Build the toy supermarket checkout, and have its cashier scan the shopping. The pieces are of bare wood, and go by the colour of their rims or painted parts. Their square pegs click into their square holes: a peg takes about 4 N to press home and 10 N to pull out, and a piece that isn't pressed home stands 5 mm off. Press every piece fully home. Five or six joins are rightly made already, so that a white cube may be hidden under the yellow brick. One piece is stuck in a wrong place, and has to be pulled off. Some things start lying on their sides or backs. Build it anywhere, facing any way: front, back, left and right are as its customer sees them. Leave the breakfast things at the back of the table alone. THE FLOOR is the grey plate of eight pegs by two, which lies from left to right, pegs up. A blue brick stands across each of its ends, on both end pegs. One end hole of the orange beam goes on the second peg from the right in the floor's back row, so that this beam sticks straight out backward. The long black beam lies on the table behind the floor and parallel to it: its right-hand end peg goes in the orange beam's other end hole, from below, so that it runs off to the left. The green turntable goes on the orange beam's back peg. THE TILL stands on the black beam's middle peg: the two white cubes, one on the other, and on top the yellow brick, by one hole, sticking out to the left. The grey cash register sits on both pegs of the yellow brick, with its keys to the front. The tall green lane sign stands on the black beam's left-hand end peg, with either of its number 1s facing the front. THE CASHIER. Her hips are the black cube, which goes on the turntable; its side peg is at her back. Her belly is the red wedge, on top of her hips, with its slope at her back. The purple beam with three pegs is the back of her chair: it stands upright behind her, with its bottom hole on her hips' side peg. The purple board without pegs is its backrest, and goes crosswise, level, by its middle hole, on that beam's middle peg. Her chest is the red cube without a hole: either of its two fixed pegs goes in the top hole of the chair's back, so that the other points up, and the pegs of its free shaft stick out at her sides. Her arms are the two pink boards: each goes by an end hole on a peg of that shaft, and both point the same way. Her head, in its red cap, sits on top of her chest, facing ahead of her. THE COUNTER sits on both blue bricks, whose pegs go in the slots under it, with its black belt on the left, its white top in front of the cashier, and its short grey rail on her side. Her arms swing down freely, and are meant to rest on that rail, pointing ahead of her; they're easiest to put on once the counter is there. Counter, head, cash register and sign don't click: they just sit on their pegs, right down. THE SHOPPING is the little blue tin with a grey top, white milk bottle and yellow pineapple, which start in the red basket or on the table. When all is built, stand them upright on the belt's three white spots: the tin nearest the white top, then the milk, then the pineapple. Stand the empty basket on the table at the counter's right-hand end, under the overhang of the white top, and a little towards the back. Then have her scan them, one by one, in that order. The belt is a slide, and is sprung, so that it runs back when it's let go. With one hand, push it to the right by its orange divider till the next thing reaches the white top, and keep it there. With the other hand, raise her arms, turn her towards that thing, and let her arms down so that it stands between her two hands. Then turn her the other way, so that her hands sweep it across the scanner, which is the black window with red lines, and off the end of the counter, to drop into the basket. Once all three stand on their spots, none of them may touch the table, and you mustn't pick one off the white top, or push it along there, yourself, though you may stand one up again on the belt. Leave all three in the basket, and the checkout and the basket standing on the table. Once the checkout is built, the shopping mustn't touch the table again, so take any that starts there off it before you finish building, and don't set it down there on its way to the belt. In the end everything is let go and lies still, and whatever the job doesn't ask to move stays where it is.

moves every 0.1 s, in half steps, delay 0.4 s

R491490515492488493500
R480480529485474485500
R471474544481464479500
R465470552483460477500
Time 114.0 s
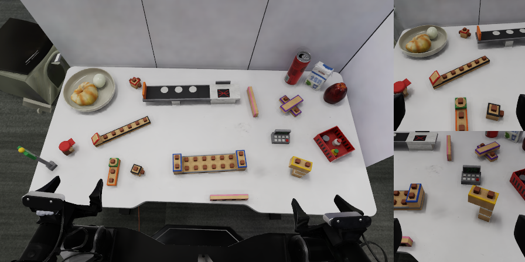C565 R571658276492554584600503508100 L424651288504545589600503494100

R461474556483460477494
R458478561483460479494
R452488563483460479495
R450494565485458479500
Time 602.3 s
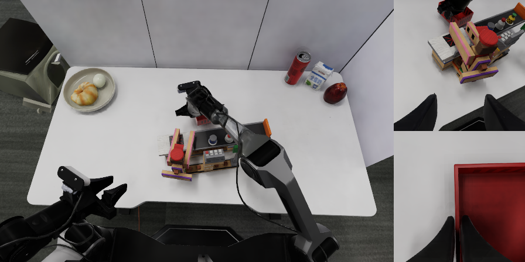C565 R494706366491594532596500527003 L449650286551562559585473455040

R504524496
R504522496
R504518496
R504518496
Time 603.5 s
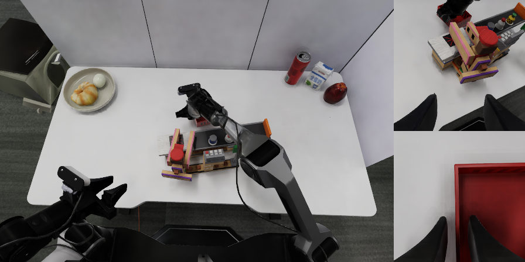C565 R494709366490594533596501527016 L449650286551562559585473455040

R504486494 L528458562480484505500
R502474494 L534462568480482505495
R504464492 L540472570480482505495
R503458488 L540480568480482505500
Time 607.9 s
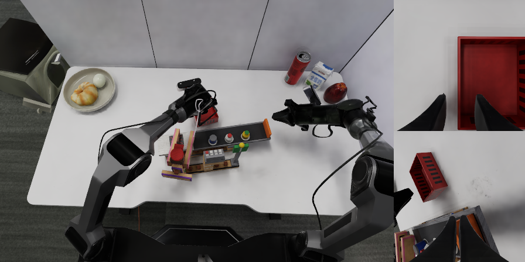C565 R562682348432566531560575472000 L496697364493593535596497529024

R500488502 L498500496
R500486504 L498500496
R500486504 L498498496
R500488502
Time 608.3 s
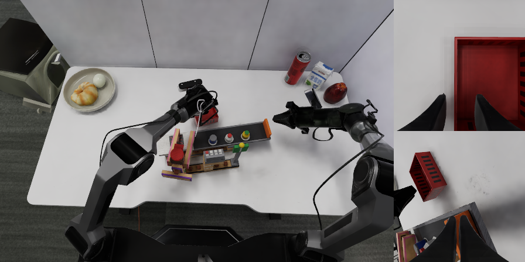C565 R562683347431565532558576470000 L497699365492593535595497530024

R500490502
R500494500
hold
hold
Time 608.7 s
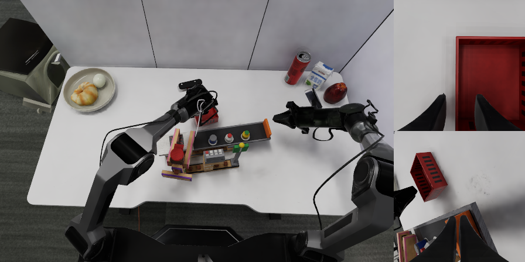C565 R562683347431565532558576470000 L497699365492593535595498530024

hold
hold
L494512506
L487522513
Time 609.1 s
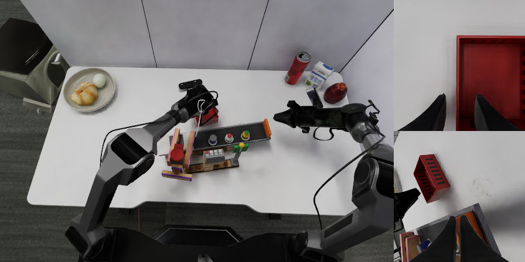C565 R563682348431564534557577471000 L497699364491593535595498530024

L487532517
L489536519
L489534517
L491528515
L493522514
L495520514
L495518512
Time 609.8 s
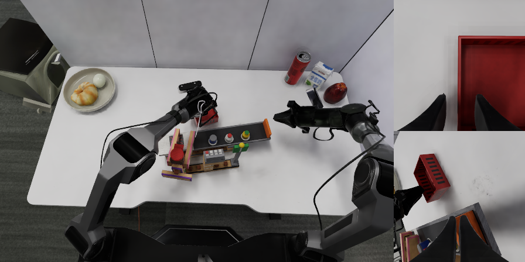C565 R563682347431564534557577471000 L496703365490594534595499530024

L495516512
L495514514504500500500
L495510514
L495506512
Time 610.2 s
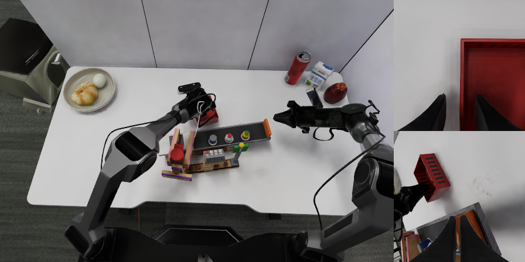C565 R563682347431564534557577471000 L495707366490594533595500530024

L497502510
L497500510
L497500510502498496476
L498500508502498498476
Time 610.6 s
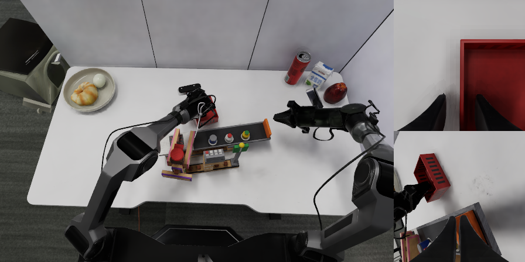C565 R563682347431564534557577471000 L495709367489593534595501530024

L498500504500498498491
hold
hold
hold
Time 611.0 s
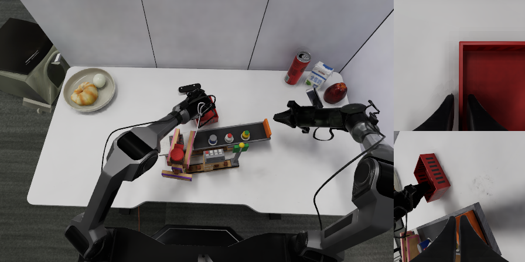C565 R563682347431564534557577471000 L495709368489593535595500530006

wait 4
L500476498
L500454498
L472458502500518502498
L442464504502536502498
L422474507502546500498
L417480511504550500498
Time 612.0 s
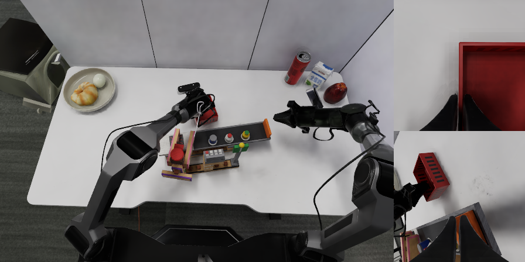C565 R563682347431564534557577471000 L495708368490593535595499531003

L420482509504552500498
L424482505506552498498
L426482499506554498498
L426482497506554498498
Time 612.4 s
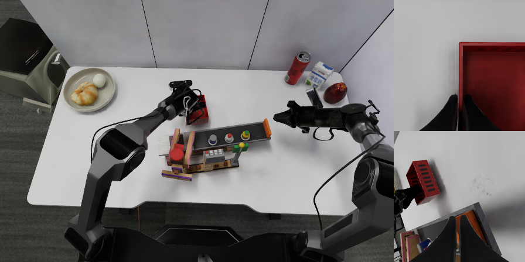C565 R563682347431564534557577471000 L484705368494594534599501514003

L427482490506554500498
L425484487506552500498
L427486480506552500498
L428486474504552500498
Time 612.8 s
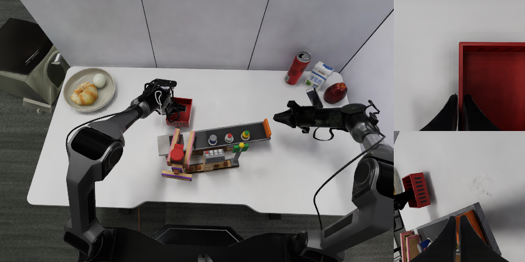C565 R563682347431564534557577471000 L470704368504594533599500486003

L432488466504552500498
L433490460504552500498
L441494448504552498498
L446496437502554498498
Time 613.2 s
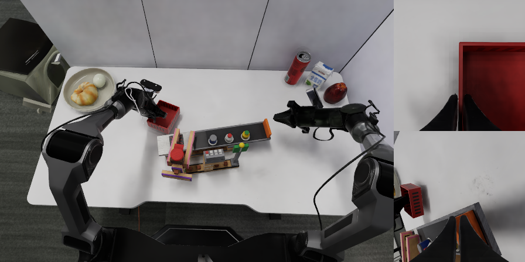C565 R563682347431564534557577471000 L456704365514594530591499458003

L459498422500554500498
L473500415500554500498
L490502408498552498498
L502504406498552498498
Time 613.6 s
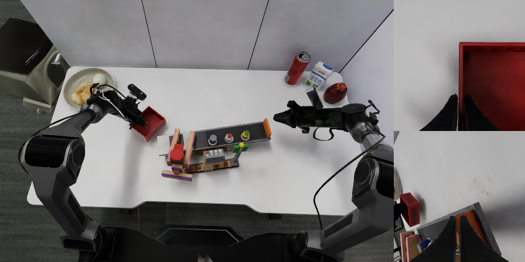C565 R563682347431564534557577471000 L444703360522594527578500437003

L522504404498554498498
L534504408498554498498
L530500436498536496498
L543498451498534496498
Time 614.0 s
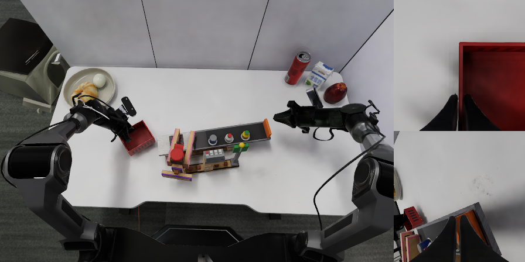C565 R563682347431564534557577471000 L437704348528594520557500418003

L554498461498532496498
L558498460498532498498
L544498467498522498498
L539498476498512496498
